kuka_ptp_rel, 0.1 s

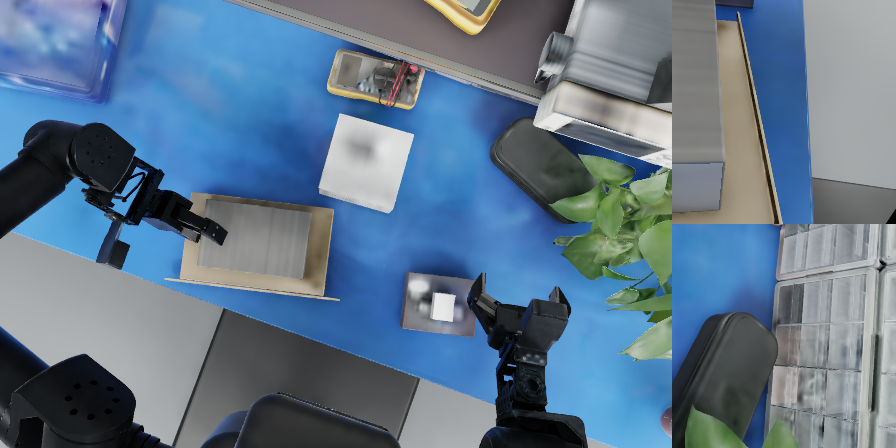R joints 23 -11 -11 -160 -24 83 -4, 352 -237 246, 79 11 -61, 15 -99 1, 107. L joints -33 69 -64 -85 -69 -69 17, 251 262 104, -18 -77 -61, -14 64 -76, 79. Camera 278 38 1279, 6 2 -100, 33 -94 0

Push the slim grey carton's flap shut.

L: PTP_REL {A1 -0.23, A2 1.01, A3 0.16, A4 -0.53, A5 0.28, A6 -0.52, A7 0.09}
L: GRIP(77.8)
